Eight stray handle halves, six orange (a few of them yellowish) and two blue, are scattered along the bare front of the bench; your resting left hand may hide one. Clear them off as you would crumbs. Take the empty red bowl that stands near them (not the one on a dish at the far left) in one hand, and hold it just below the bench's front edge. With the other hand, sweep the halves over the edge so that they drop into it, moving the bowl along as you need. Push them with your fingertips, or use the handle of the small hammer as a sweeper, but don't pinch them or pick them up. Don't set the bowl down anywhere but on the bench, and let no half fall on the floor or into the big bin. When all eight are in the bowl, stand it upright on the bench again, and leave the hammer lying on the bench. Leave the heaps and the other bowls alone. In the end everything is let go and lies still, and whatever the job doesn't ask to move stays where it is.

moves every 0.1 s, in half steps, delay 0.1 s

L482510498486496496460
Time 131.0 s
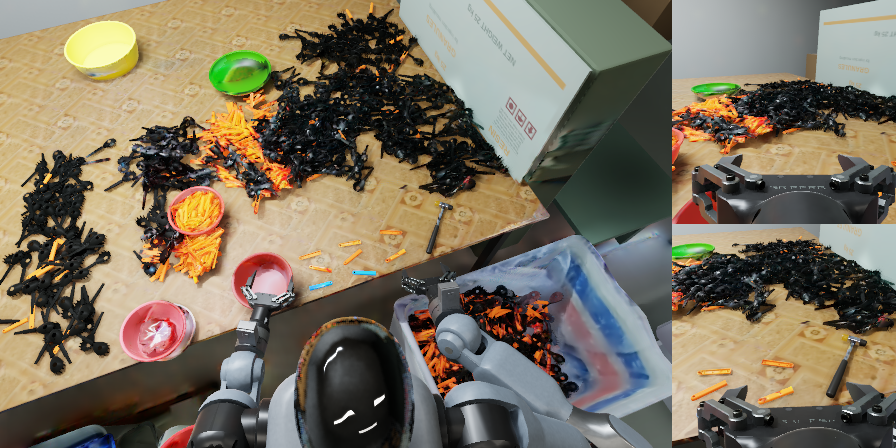C561 R549774377489556582599501513103e625730252 L447773372515525596599498484104e432755209

L464522496473492493460
L454514497471490491463e457510527
L452516496469490490482e445512536
L450518496468492494493
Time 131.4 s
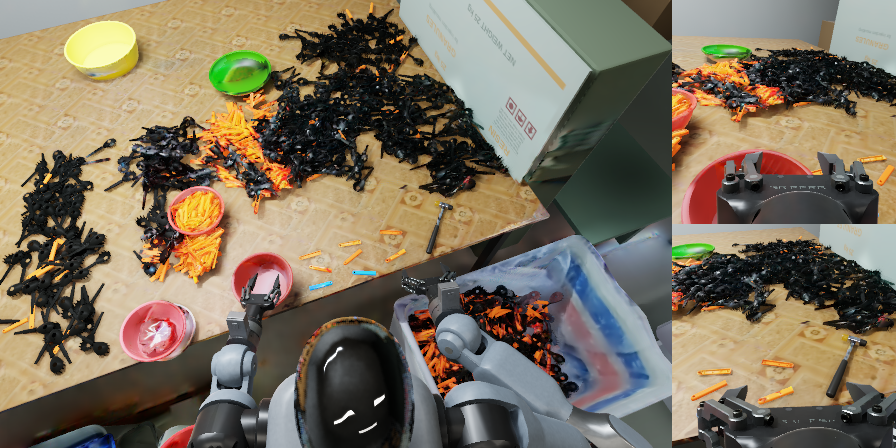C561 R549774377489556582599501513103e625730252 L439780370512546588599488493057e422755214

L452516498469490492500
L450520498466490494500e290426574
L453528492462492494500e315416583
L446530494462490494500e357420584
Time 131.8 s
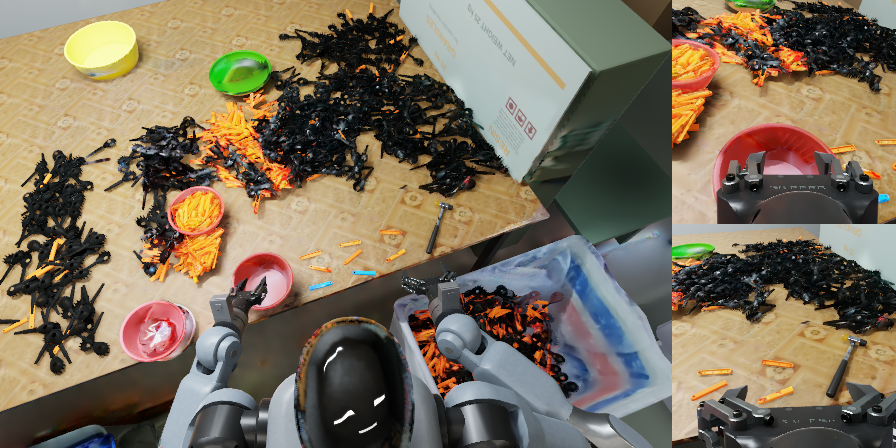C561 R549774377489556582599501513103e625730252 L431784370511562577598480502055e398749224

L444528496464490494500e394428578
L450524498470492495500
L454520501474492495500
L462516500478492495500e450448549
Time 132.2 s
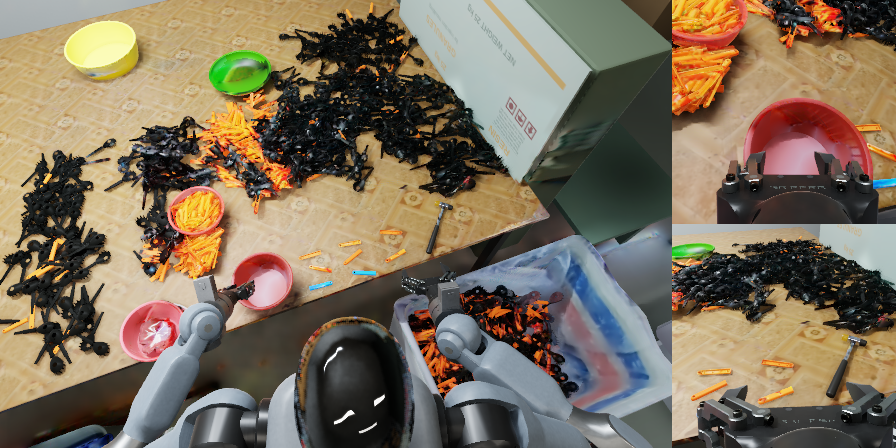C561 R549774377489556582599501513103e625730252 L422790368511579560596476514055e378736239

L464516500482494498500e453442545
L472516499484496498500
L476512499486496498500
L482508498488496499500e468448531
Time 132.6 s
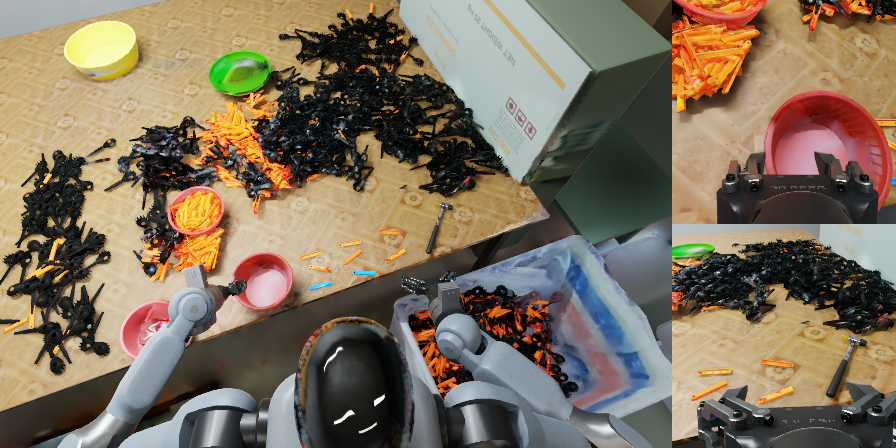C561 R549774377489556582599501513103e625730252 L416793367512587549595475521055e369726247

L482508500490496499500e464432532
L480508500492498499500
L484510498490498497500
L486508498490498499500e481454526
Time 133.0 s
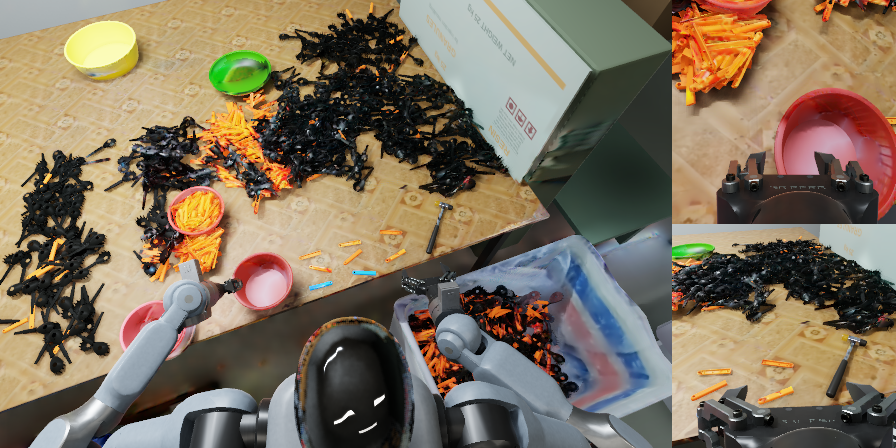C561 R549774377489556582599501513103e625730252 L413795366513590542594475525055e365718252

L484506500492496499500e479444528
L486504500
L494504499
hold
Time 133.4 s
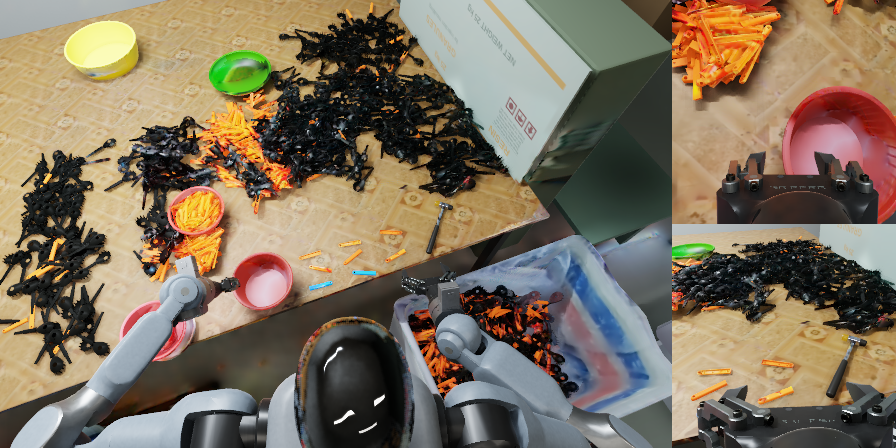C561 R549774377489556582599501513103e625730252 L411795367513591540593475527055e363713256

hold
L501522508
L504542515
L508552517e507528523
L506548519e505516527
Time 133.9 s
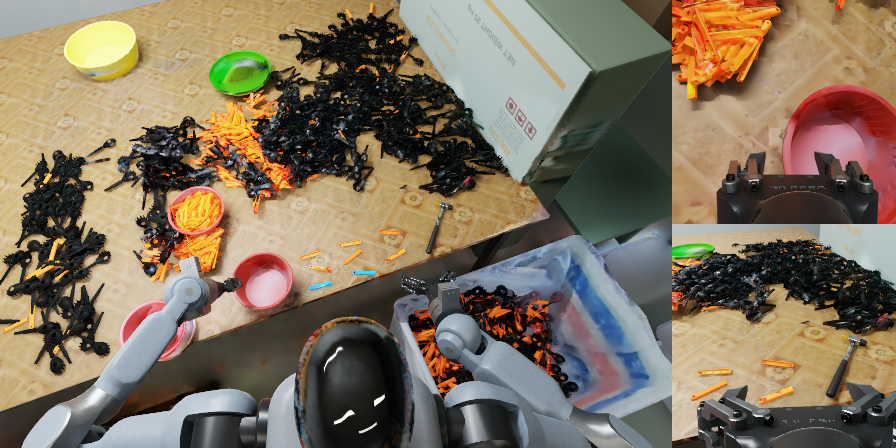C561 R549774377489556582599501513103e625730252 L413801368513591540593475527055e364718257

L498540518500500502479
L502536516500500500479
L501520508500500500460e500500514
L500506502500500500462e493486509
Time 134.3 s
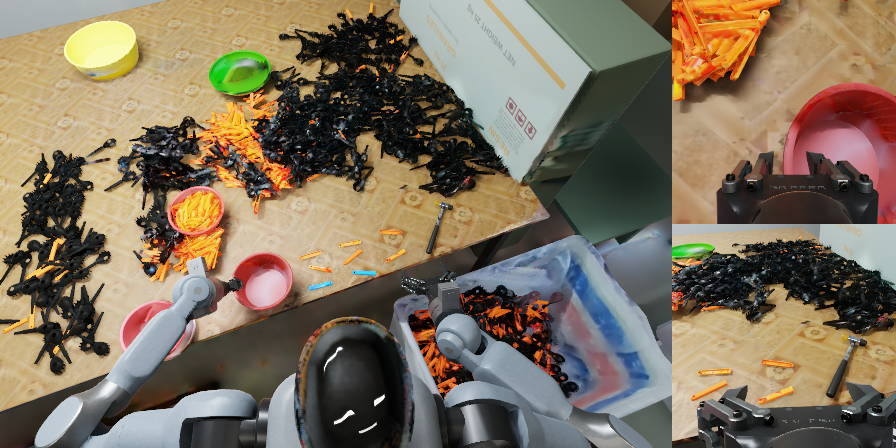C561 R549774377489556582599501513103e625730252 L413809372513591539593475527026e366722261

L496498502500500500474
L500500498500500500492
L498502498498500500492
L500502498498500500492
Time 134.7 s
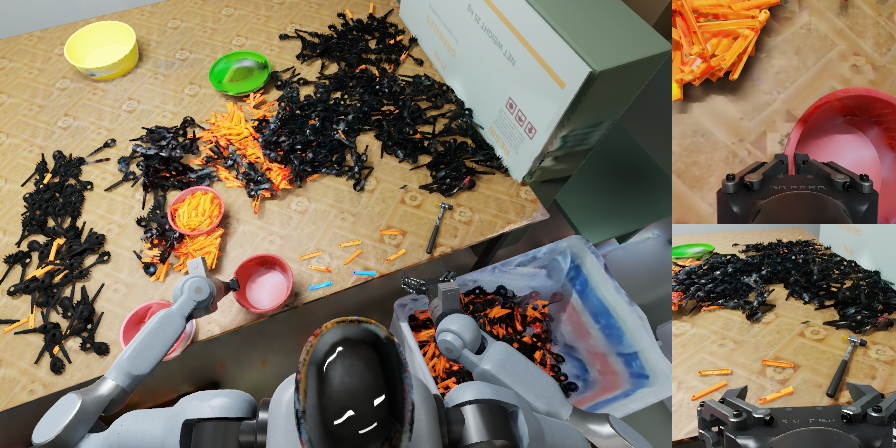C561 R549774377489556582599501513103e625730252 L413809372513591539593475527008e365720262

L500490500
L502476500
L500448502e483450508
L500428504e479434510
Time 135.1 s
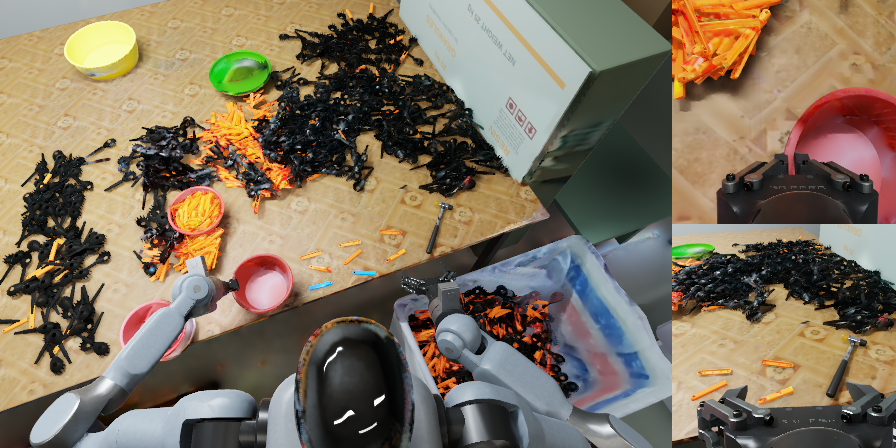C561 R549774377489556582599501513103e625730252 L413804371513591538593475528008e364718262

L499452506
L504486502
hold
hold
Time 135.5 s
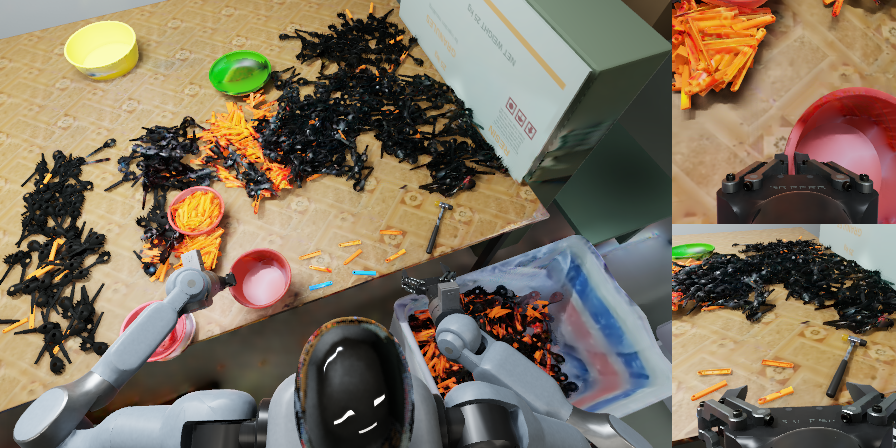C561 R549774377489556582599501513103e625730252 L413798372513591539593476527008e362712263

hold
L525500491
L549502479
L570502472
Re512482516 L570502472
Re516478518 L572502472500504500492e507520511
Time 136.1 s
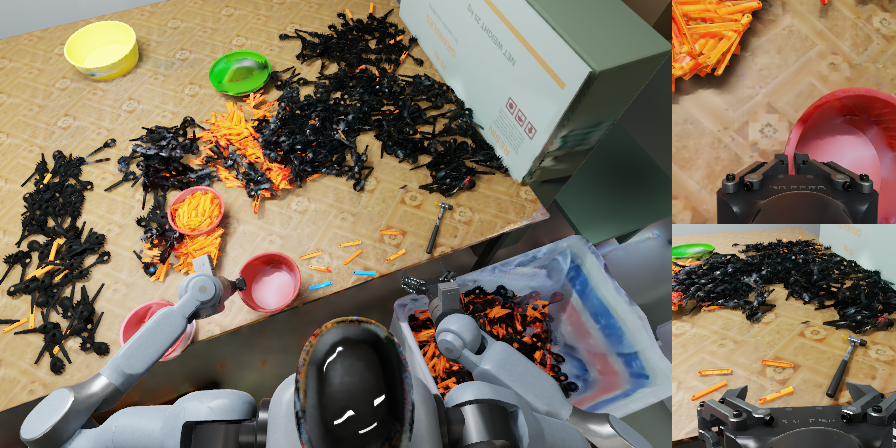C561 R549774377489556582599501512103e626730253 L424799367512591539593476528008e363716264

L569500474e509522513
L569498474
L571500474
L569500474
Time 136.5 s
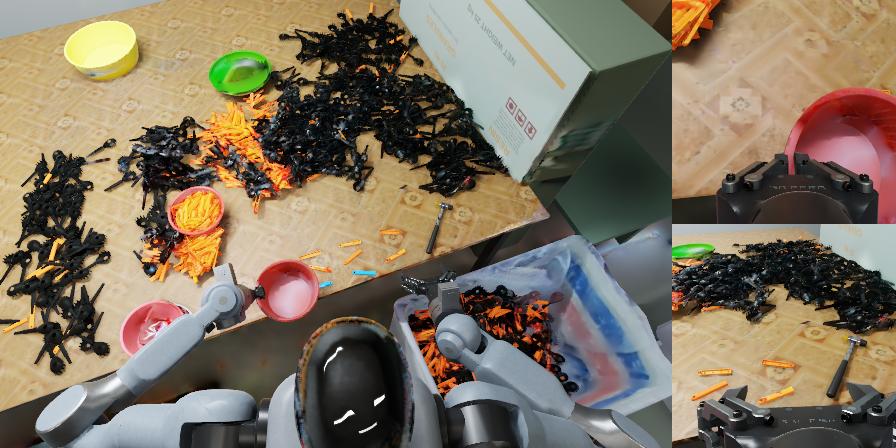C561 R549774377489556582599500513103e627728255 L437800361512591539593477527008e366723266

Re510482515 L568500474502504498492
Re510482515 L569500474
L570502472
R496512520496500500460 L569500474
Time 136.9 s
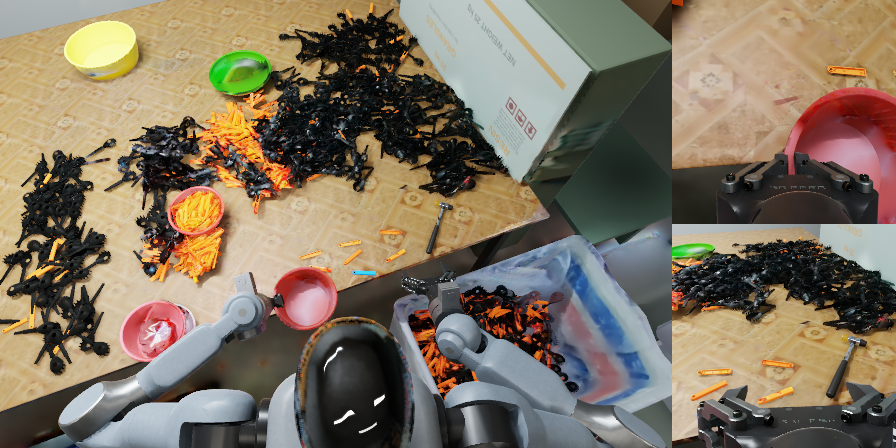C561 R549774377489556582599500513103e628727256 L449800356512591539594476526008e371731268

R491524539490500499460 L569500474
R490530555488500499460 L569500474
R489532561490500499466e483530575 L570500472500504498492e531534530
R491534563488500499478e488516583 L568500474e530530534
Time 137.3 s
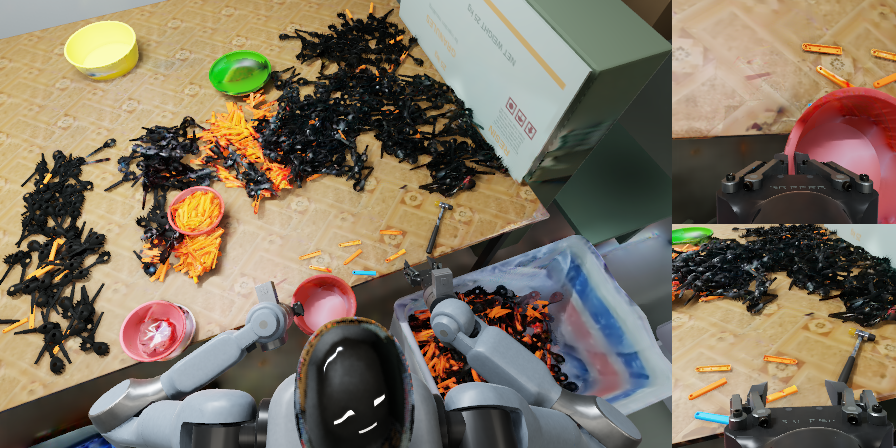C561 R546781386488563577599502514051e622737265 L465801349513591539594476525008e379743272

R495534564488500497489 L565500477
R492534566488500497500 L569506478
R491538561488500497500e479508578 L569510482
R493534564488502497500e486492583 L566520490e546532538
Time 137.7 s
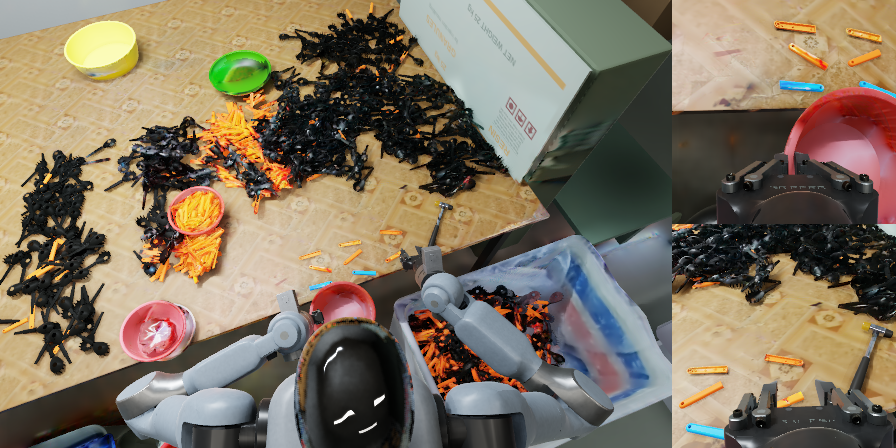C561 R542788398488570570599502515041e617742280 L478802345514591539594475524008e388751278

R499534564489502495500 L563528497e544526541
R497534564488500497500 L555536510
R495538562486500498500e479484576 L553542514
R497536564486502496500e486466585 L550546518
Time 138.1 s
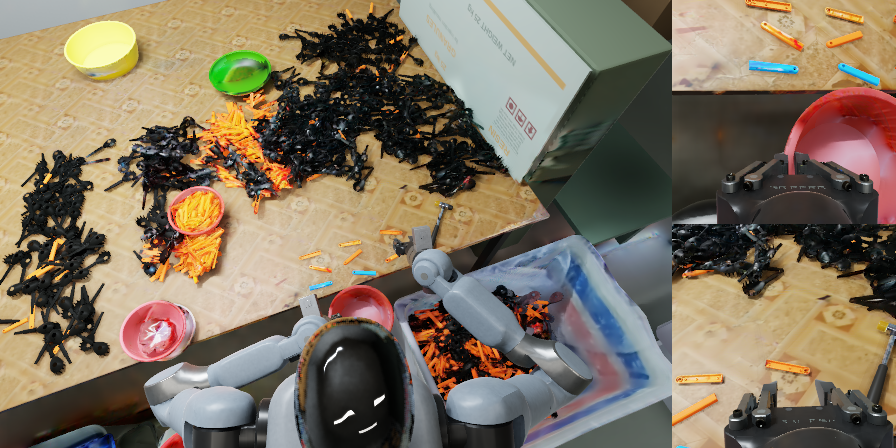C561 R540795409489576564599501515041e612742293 L490808345514591539594475524008e397757283

R500534566489502495500 L550548520
R499534564489502495500 L548548520e541514529
R501538563488502497500e477456580 L546548521e539512531
R505534561488502497500e477448580 L546548523
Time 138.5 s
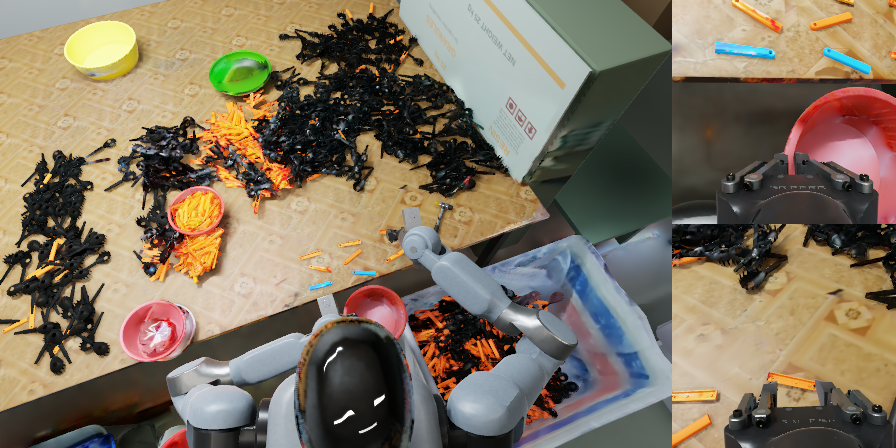C561 R536803421490582556599502516041e606737310 L500817349514591539594475524008e406761288

R511532560487502494500 L548548522
R510528550491502495500 L546548521
R514530538495504495500 L546548521
R516532522e491470529 L546548519
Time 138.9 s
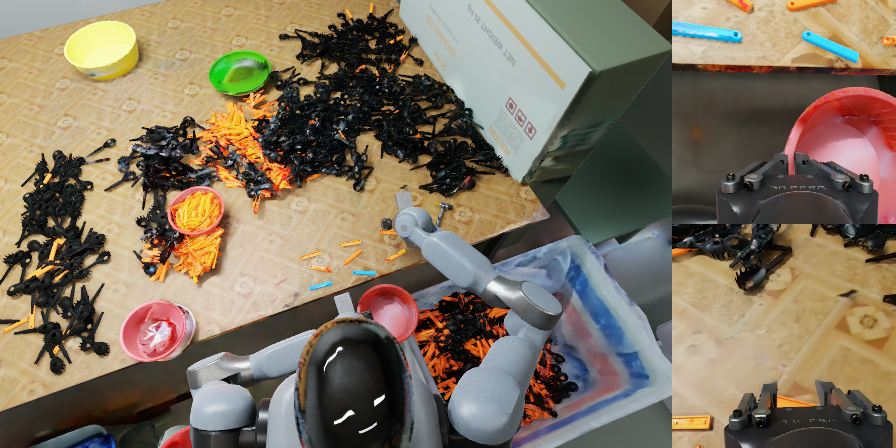C561 R534811431491587549599501516041e600730323 L512827353514591539594475524008e417765292

R514528516e499466526 L548548520
R518520514 L546548521
R517518510 L544548523
R513514508 L534544538
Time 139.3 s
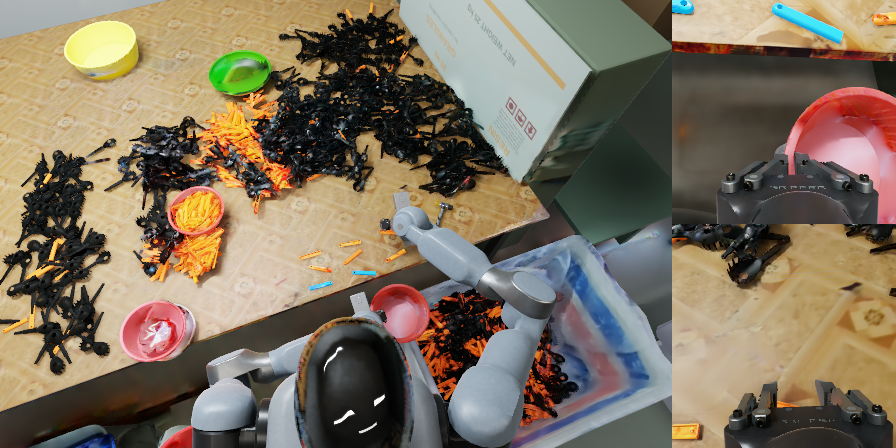C561 R534815433491587548599501516041e598727327 L522835357515591539594475524008e426767294

R515514506e506468515 L525536547500498500493e533494532
R516510504e508458519 L508522535e515490528
R521502509 L502508534502496500493
R521502507 L504502535
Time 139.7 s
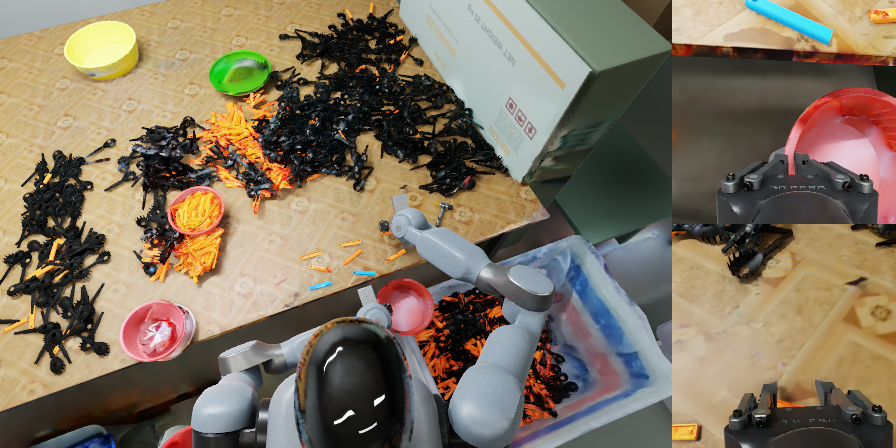C561 R533818433491587548599501516041e597723330 L526842365514591539593475525008e432766299

R518506504 L502498536500498498493
R516506504e505472513 L501498530500498498493
R516506504e504466515 L501494522
R517502506 L502492516e493486523
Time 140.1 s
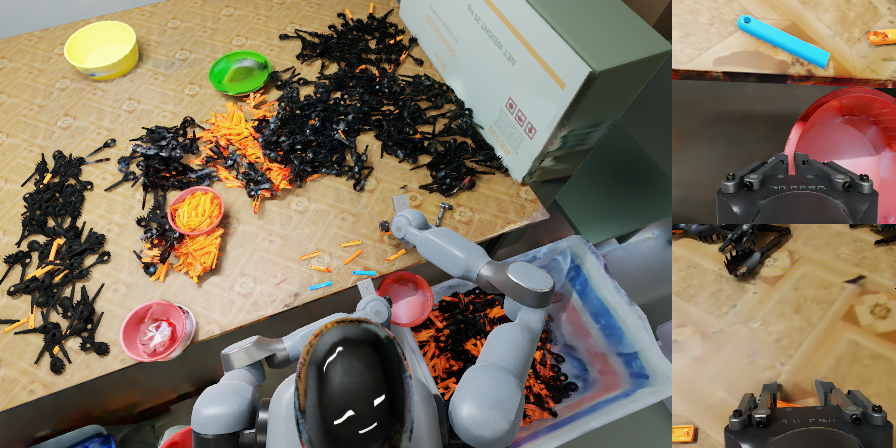C561 R533819433491587548599501516041e597721331 L526841370515591540593474526008e433765302

R518504504 L500490516502500498493e491484527
R516504502 L496492518
R516506502e503478508 L499494512
R516508502e501474510 L500492514
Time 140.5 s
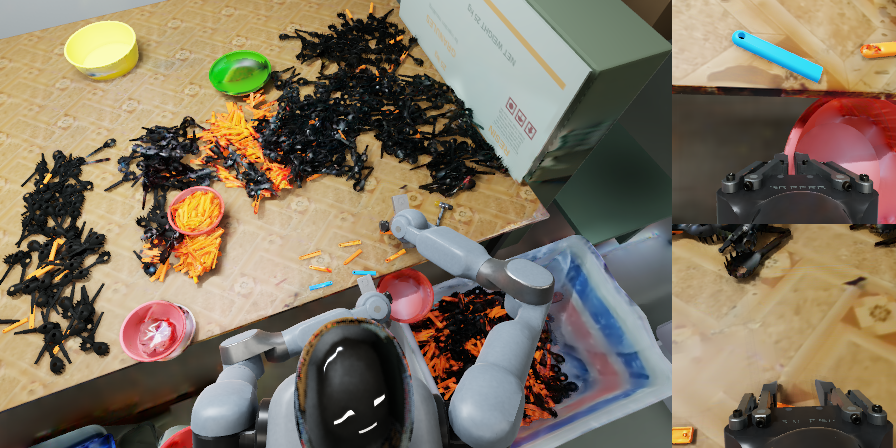C561 R533819434491587549599501515041e597719332 L526839373515590541593473526008e433763305

R518508500 L501494510
R518508498 L501496506e494490513
R518508498 Le495492511
R518508498 L498500504
